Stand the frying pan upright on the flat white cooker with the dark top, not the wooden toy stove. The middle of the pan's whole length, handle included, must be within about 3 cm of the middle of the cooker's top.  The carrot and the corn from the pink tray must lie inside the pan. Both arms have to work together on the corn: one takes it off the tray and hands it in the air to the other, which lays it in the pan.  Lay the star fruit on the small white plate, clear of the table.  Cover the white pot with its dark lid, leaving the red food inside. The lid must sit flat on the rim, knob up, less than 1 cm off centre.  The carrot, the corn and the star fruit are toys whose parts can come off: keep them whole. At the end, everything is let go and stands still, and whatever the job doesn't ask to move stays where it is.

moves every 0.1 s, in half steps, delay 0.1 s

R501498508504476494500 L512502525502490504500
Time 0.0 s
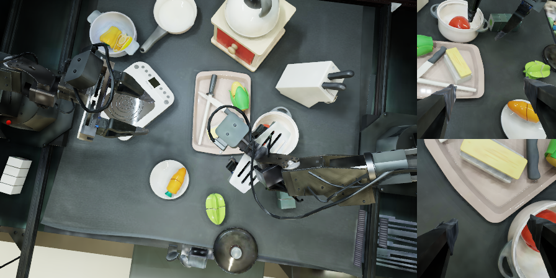C583 R521658264474592531563492577059 L474630277589541480490474404059

R502498516507452486500 L523502551505478507500
R504496526510432483500 L538502594508460514500
R504490535510426483500 L548500629509448518500
R504486537510424483500 L541506649506440526500
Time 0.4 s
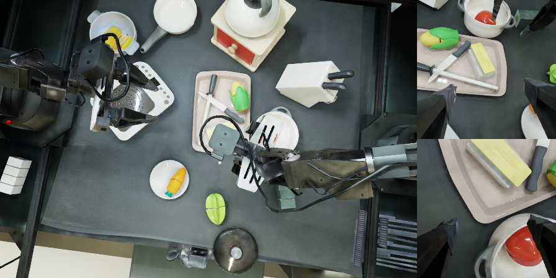C583 R523659267474593526525481595059 L478634289586550499511478403059

R504484535510422483500 L529512657504438531500
R504484535510422481500 L509522650498438538500
R504482535510424481500 L497526642495440541500
R501482534510424483500 L480530627489444543500
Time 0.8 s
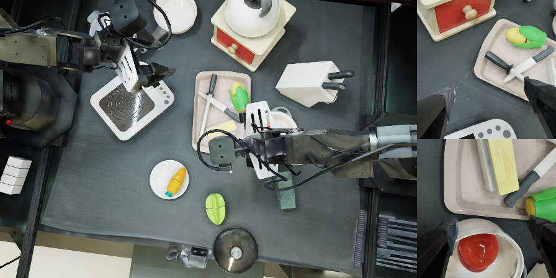C583 R525659273477595520470474592059 L480640316566569529550488414059

R496478534508424484500 L470536616484448545500
R495476535508422484500 L460536598476454547500
R495478536508424484500 L454536583469458547500
R497482536510424483500 L455530559465464542500
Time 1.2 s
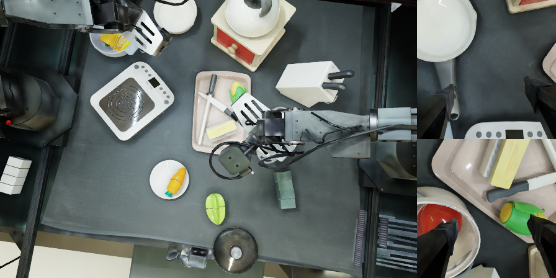C583 R525657279481597515424476561059 L472649333531589533575499433059

R499486535510424483500 L462524544464470534500
R499488535510422481500 L482508525477482518500
R499488535511422480500 L495494513490492506500
R499488535511422480500 L507484506
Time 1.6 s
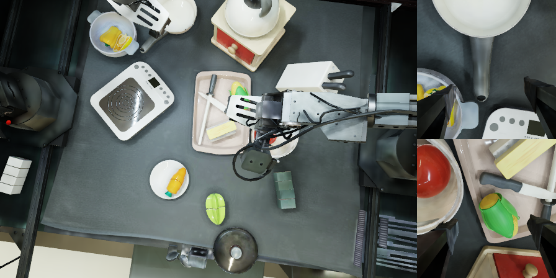C583 R526656284487598514402486511059 L466654338511597520583502444059

R499488535511422480500 L509484505
R502490536510432481500 L509484507502502495500
R500490532508440484500 L507484508502500495500
R498492522505466491500 L507486506
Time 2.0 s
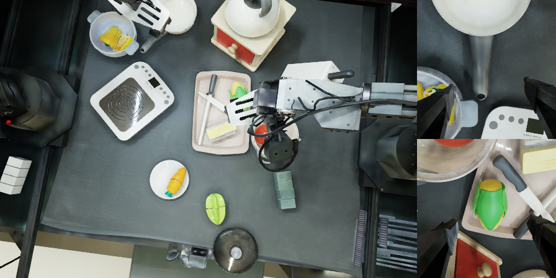C583 R527655289493599515407499464059 L467653338511597520583502444059

R496492512503488497500 L504488505
R496494506 L502492504
R496494506 L502492504
R496494506 L501496502
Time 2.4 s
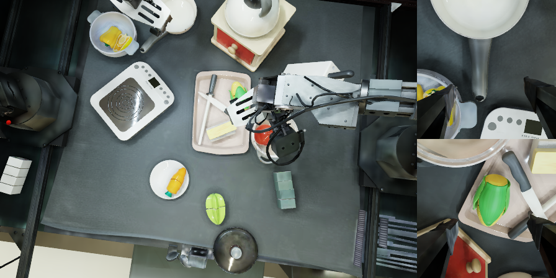C583 R527655290494599516409502459059 L467652338512597520583501444059

R495492504
R497496503
hold
hold
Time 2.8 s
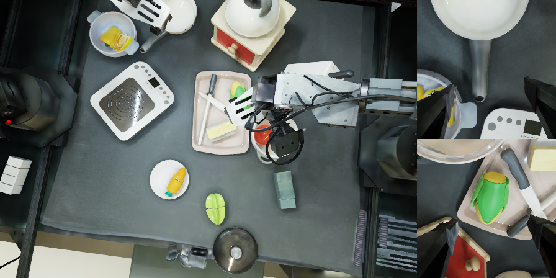C583 R527654291494598516409501459059 L467652338513597520583501444059

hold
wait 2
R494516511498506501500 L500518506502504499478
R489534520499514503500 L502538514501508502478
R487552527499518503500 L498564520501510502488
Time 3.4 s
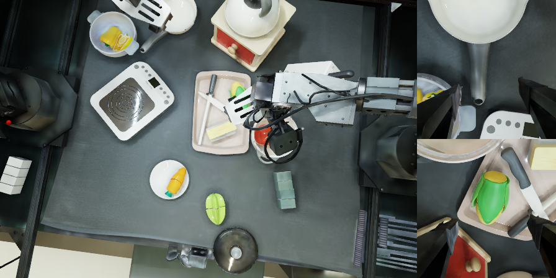C583 R526657292495599516408501461059 L469653340515596522582500443038

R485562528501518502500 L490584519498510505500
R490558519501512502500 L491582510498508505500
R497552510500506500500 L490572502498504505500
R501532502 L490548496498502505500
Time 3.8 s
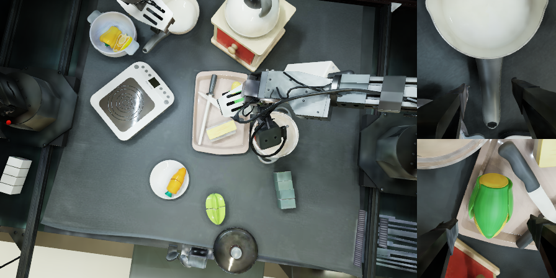C583 R523666296494599516405500468059 L469663343517596521579500439037

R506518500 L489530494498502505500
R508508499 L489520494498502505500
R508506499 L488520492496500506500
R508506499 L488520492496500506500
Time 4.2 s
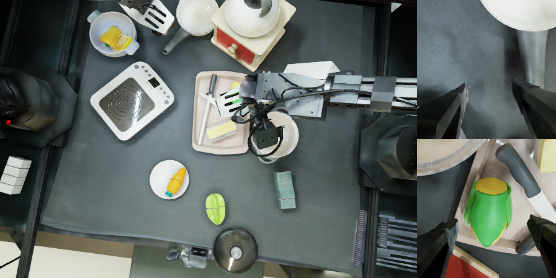C583 R523668296495599516405500468059 L469665343517596522579500439037

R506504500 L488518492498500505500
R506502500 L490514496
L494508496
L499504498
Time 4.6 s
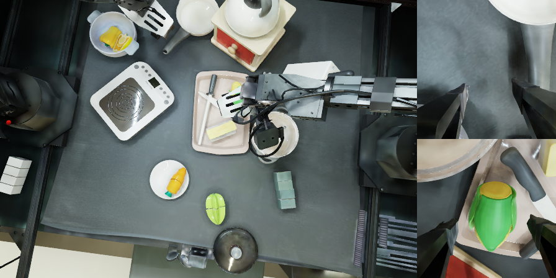C583 R524669296495599516405501469059 L468667343515597521579501439037

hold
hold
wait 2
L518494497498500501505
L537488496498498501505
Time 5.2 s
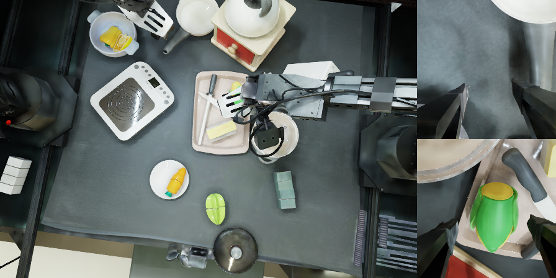C583 R524669296496599516405501469059 L468668343514597520579502439038

L561486497
L579490494
L573496494
L562500494
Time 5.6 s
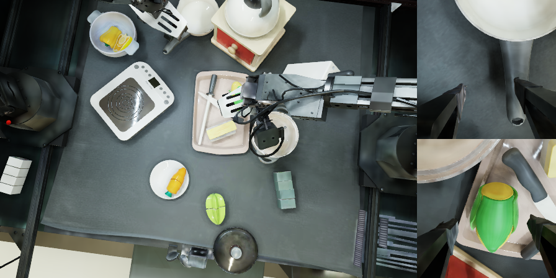C583 R524669296496599516405501469059 L477668341512597519580502440041

L541496500
L523492504
L514488503
L512488504
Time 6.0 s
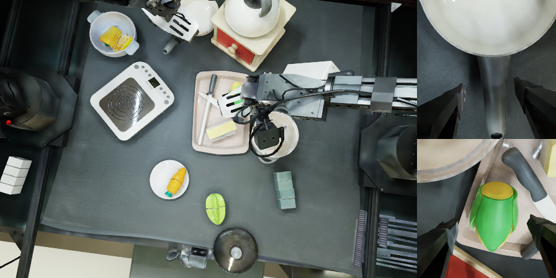C583 R524669296495599516405501469059 L481669341512597519580502440041

L512488504
L512488504
L509490501
L504494500
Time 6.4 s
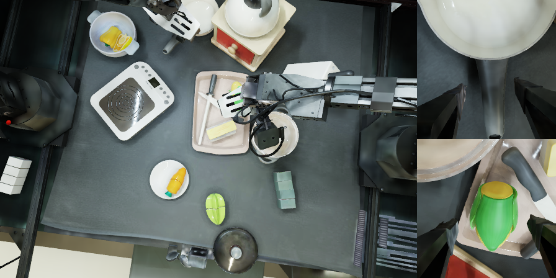C583 R524669296495599516405500469059 L482668341513597520580502440041

L504496500
hold
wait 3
R497514499 L502516499
R497528497 L504534498
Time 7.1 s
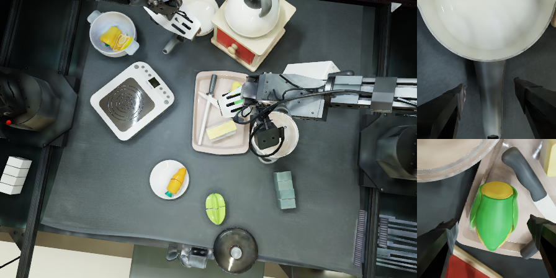C583 R524669296495599516405500469059 L483668341514597520580501440041

R497538499 L503544497
R500546500 L496550495
R502536499 L489538494498500505494
R502524499 L487524495498500505494
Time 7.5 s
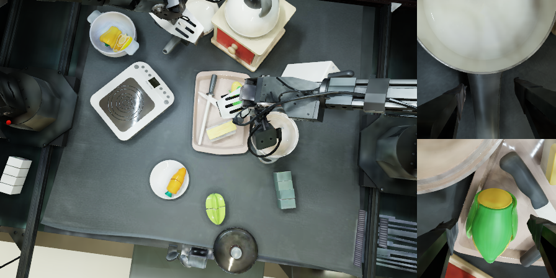C583 R523673296494598516405499469059 L485674342515597521580501440039

R504518498499502498494 L487514495498500505488
R503516497499500498494 L487514495500500504488
R504510498499500498488 L490512496499500503488
R502504499499500498488 L491510495499500503488
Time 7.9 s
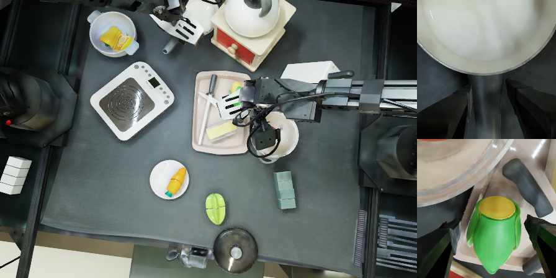C583 R524675296494599516405500469050 L484674342514597521580501440023

R500502500500500500488 L481486501499500503488
R500502500500500500488 L475460508499500503489
R500480500500500500494 L456420498500502500494
R502458499499500498494 L442392489501502497494
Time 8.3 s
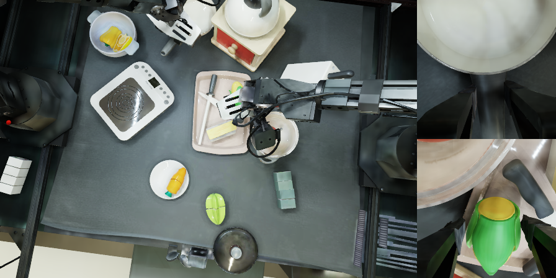C583 R524675296495599516405500469047 L480670340512597519579502439019

R505424491502516499494 L428402450501502497494
R501390487506530504504 L421424413501506497504
R507392474509550507500 L425450384499510498500
R514410464511562506500 L425468375499510498500
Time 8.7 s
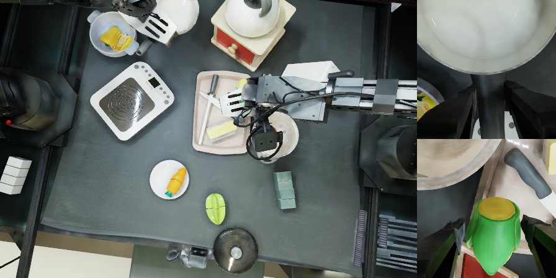C583 R527664294501598518401503489047 L467655328514597519577501437019

R517426463512568504500 L423486376500510500500
R519434462512570504500 L422496376502510499500
R516440465510562504500 L423512380503512501500
R511446469509552505500 L425524386501512502500
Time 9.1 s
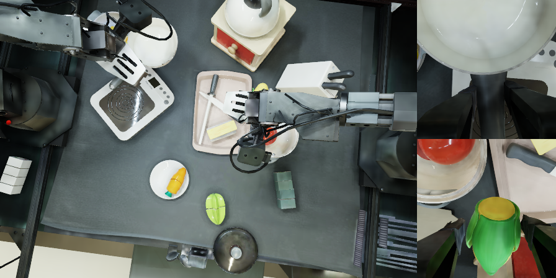C583 R533655287512597523406504533047 L454653305516597519574501433019

R502458484505530507500 L440540412501510502500
R495470493502510506500 L454550435501508502500
R488476498501502508500 L475560469
R489478500501500508500 L489564489
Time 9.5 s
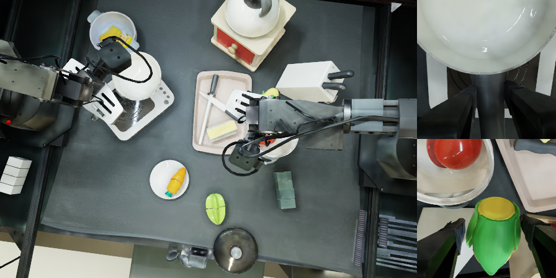C583 R534653285516596523411504545047 L446661291517597518570500429019

R488478498501500508500 L496544502
R488478498500500506500 L497524503
R490484497 L495512504
R496490500 L495510504
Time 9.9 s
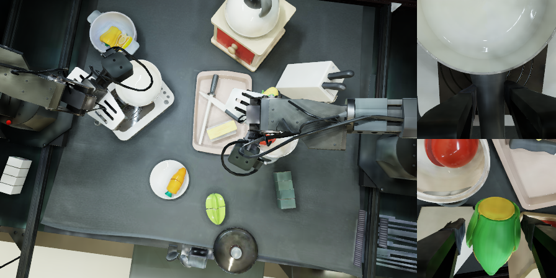C583 R533651285513596523411501545047 L446666291518597518570500429019

R497494499 L495508504502498504522
L495508504502498504522
L495482504502498504513
L498454501
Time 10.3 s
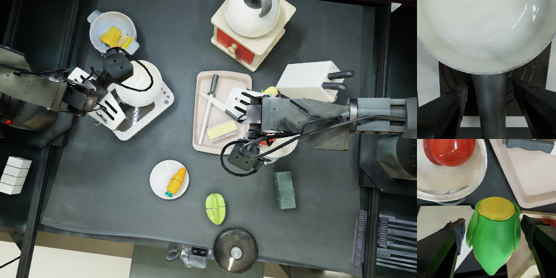C583 R533650285513596523411501545047 L445666292516597519571502429039

L516416485
L533394469496498500500
L561418436491494504519
L582450410487490505519
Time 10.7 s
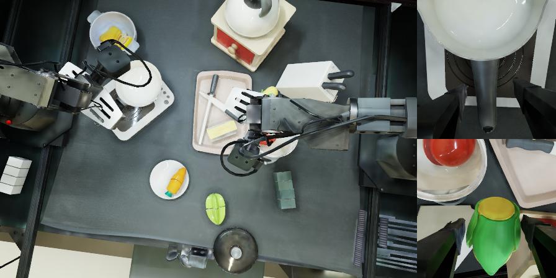C583 R533650285513596523411501545047 L449652288513598518573503432048

L597480394486490508510
L601494388484488509500
L602502389484488509500
L599502388483488507500
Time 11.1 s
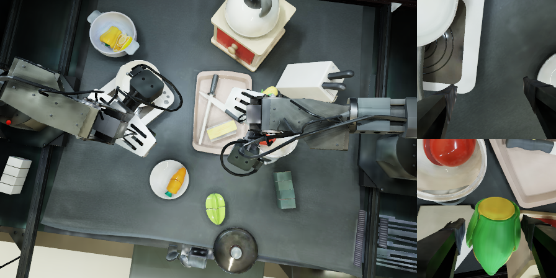C583 R533650285513596523411501545047 L465652270504599511578504437057

L596502392485488506500
L593498395485488506500
L576496415487490505500
L558492435490492502500
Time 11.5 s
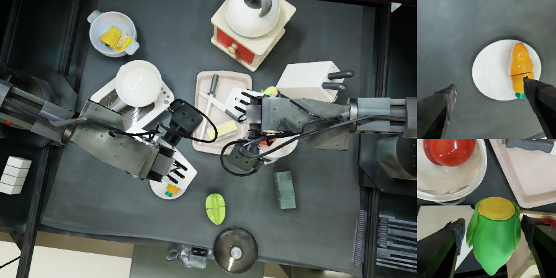C583 R533650285513596523411501545047 L480655253498600504582504443057

L536486462493496499500
L519482477495498498500
L511482489
L509482490
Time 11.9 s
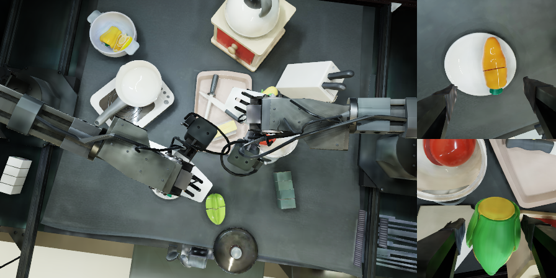C583 R533650285513596523411501545047 L483656249496600502583505444057

L509482494498500494500
L509482494498500494500
L507484495
L505486496
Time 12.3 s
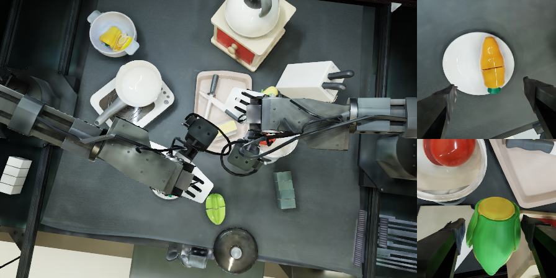C583 R533650285513596523411501545047 L484655248497600502583504444057

L503488497
L501490497
L501494497
L500496500
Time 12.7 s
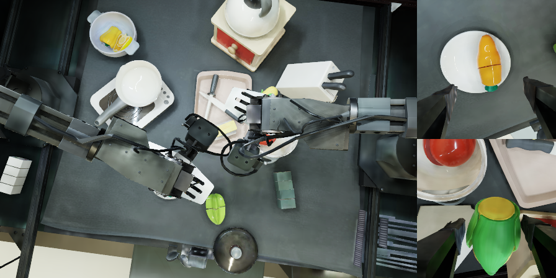C583 R533650285513596523411501545047 L484654248498600501583503444057

hold
hold
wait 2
L496516491500496500494
L490536480500492500494
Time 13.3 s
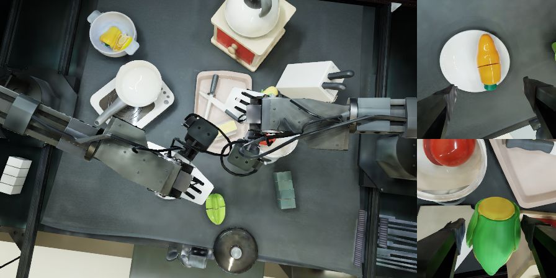C583 R533650285513596523411501545047 L484654247499600501584502445055

L482558471501492502500
L475578469502490504500
L480582482502494506500
L484576493502498506500
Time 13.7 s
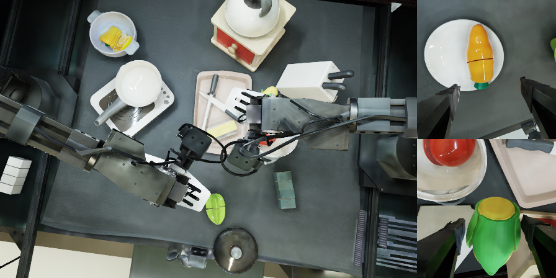C583 R533650285513596523411501545047 L483661242501600500587499450052

L486554502502498506500
L487536505502498506500
L488524507503500507500
L488524507503500507500
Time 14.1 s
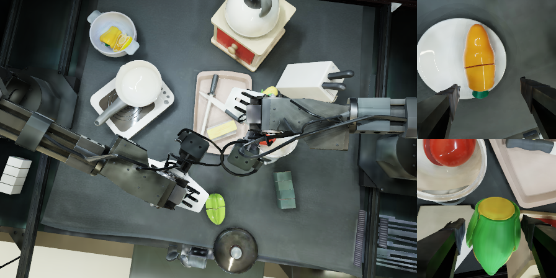C583 R533650285513596523411501545047 L483665241501600500587499450052

L490522506502500506500
L490520506502500506500
L491516504
L494510502
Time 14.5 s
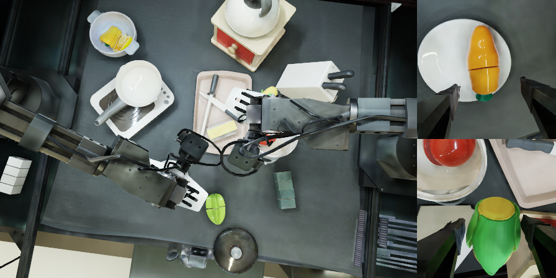C583 R533650285513596523411501545047 L482667242499600501587501450052

L496506502
L499504503
hold
hold
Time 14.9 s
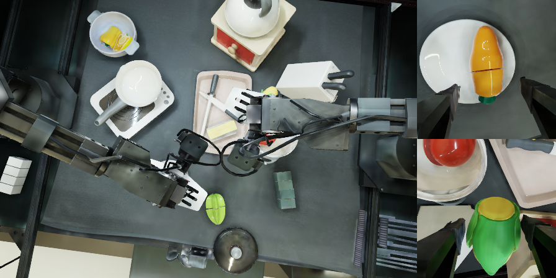C583 R533650285513596523411501545047 L481668242499600501587502450052

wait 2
L500514500
L498530501
L498536501
L498536501
L500522500500500500494
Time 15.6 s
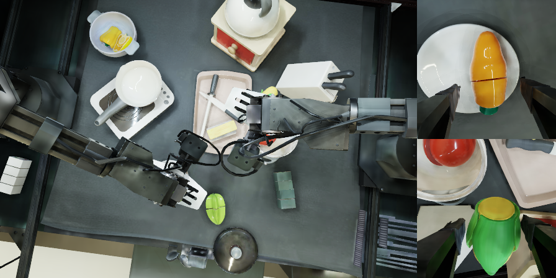C583 R533650285513596523411501545047 L481674242499600501587502450052

L500510500500500500494
L500502500500500500488
L498502501500500500488
L500500500500500500488
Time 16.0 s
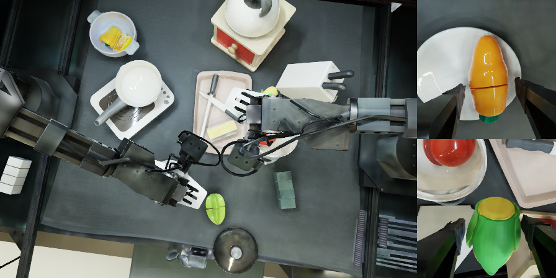C583 R533650285513596523411501545047 L481675242499600501587502450037

L498500501501500502488
L500474500500500500488
L501448502500500500488
L491420536499500498494
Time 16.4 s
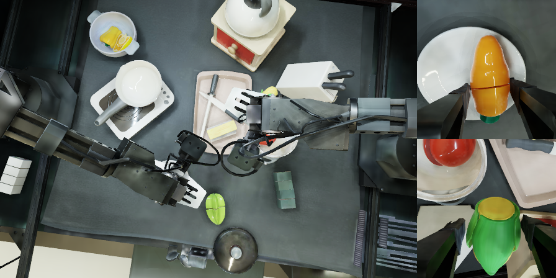C583 R533650285513596523411501545047 L479674243496600502587505451032

L483400570498500494494
L468410608498498494494
L457428628498496496504
L450440633
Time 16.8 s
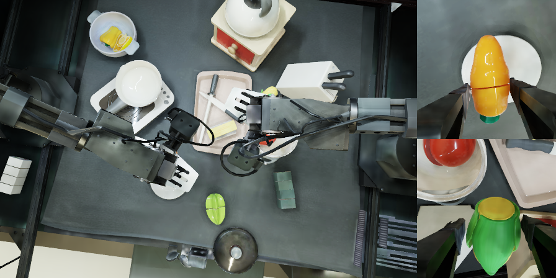C583 R533650285513596523411501545047 L474659258498600501586503450033

L448444633
L448446633
L448448633
L448452631
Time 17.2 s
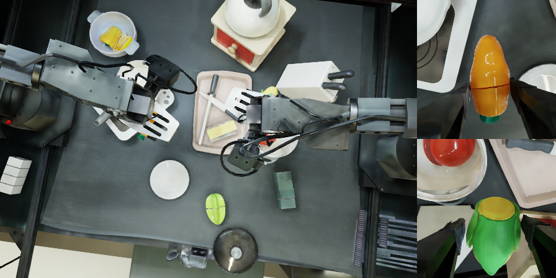C583 R533650285513596523411501545047 L466650281498600500586502449033

L447456630
L454478614
L461498596
L473532565
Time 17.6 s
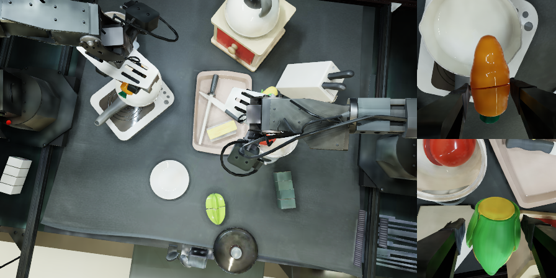C583 R533650285513596523411501545047 L457645301498600499587501450033

L482556546
L490576523
L498586512
L500580504
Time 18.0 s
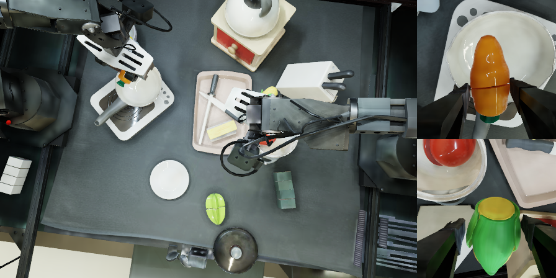C583 R533650285513596523411501545047 L455656306499600500587501451033

L500572504
L500546504
L499524503
R471500497 L497512503
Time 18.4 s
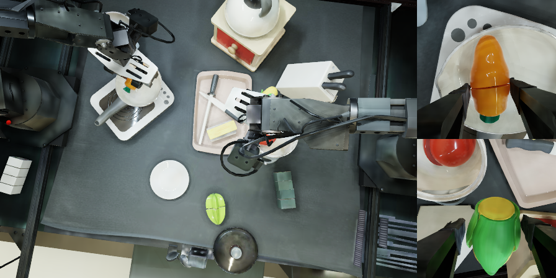C583 R533650285513596523411501545047 L455665307499600500587501450033

R441500494 L497508503
R398506488 L500506504501500502514
R368508483 L497504503501500502509
R354510480 L499476503
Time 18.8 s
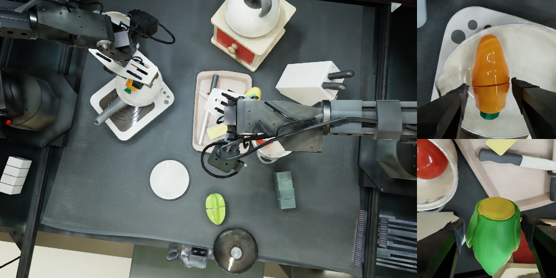C583 R517649283512596524411500545047 L455665307499600500587501450042

R354510480 L499448503
R381508484 L529406503498500501517
R411506489 L558380504496498500517
R452504494 L594382503490498502509
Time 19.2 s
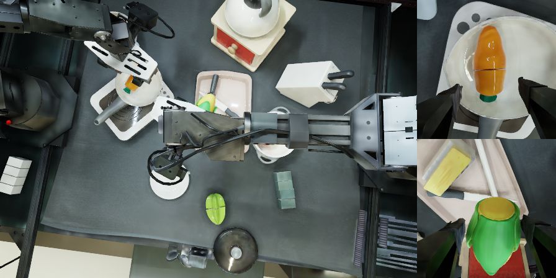C583 R494650280512596524411500546047 L458653307495600499587503451057

R480502499 L615396501486498503500
R494500500 L628416480481496508500
L632426464481496508500
L624442432480496508500
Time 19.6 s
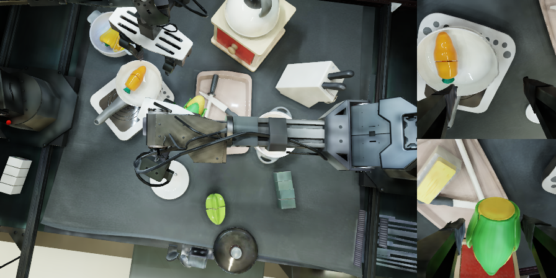C583 R492650280513596524411500546047 L478639306490599489588504453057

L616454408481498506500
L587468413484500504500
L566474428488502503500
L537478459493500499500
